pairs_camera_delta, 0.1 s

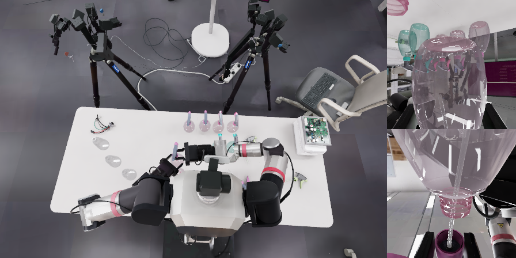R -94 137 1068, -100 7 -4, 8 94 -33, 30. L -101 180 1158, 57 -53 62, -77 -60 20, 70. Camera 1386, 0 -32 -95

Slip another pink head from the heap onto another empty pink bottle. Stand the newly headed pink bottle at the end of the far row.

R: position x=+0 y=+2 z=+4 rotation rx=+0.0 ry=+0.1 rz=-0.1 grip=-30 | L: position x=+0 y=+0 z=+0 grip=-40
